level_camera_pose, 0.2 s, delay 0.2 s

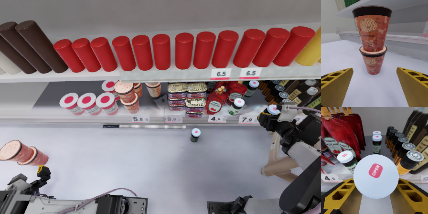R 447 587 334, 4 44 90, 100 1 -5, 43. L -729 729 130, -53 5 84, 84 -1 54, 93. Camera 700, -7 82 57, 100 8 0
R612647334504544590600501495043 L318682283447505584584499554093

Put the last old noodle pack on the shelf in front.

R613649347504544590600501495037 L311688291446505584584499554094
